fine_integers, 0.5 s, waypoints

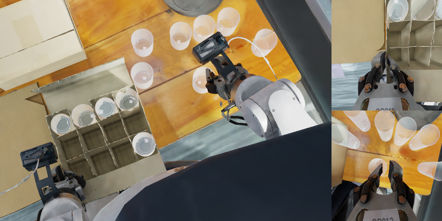R 381 -80 80, 53 33 -78, 50 -87 -3, 15. L 171 271 72, 51 15 -85, 28 -96 0, 2. Camera 114 49 1115, 17 -1 -98, -8 -100 0
38094,-8009,8024,-26960,-7041,-9423,1520,17061,27093,7187,-29205,-4105,-8366,170

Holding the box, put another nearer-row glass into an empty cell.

38087,-7920,7168,-26933,-7004,-9436,0,17053,27084,7181,-29202,-4122,-8374,0
